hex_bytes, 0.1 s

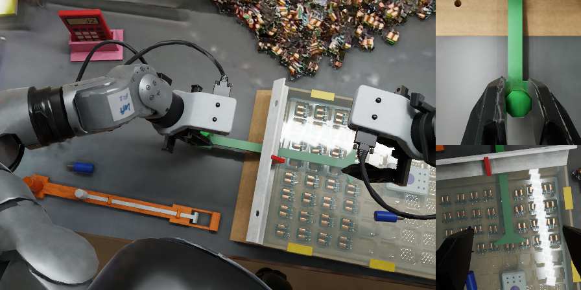R 182 582 144, -48 87 13, 28 2 96, 78. L -13 670 173, 52 85 -11, -19 -1 -98, 18. Camera 724, 0 97 23, 100 0 0

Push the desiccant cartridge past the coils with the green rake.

8008008008008008000027D58037E3800800800FFF
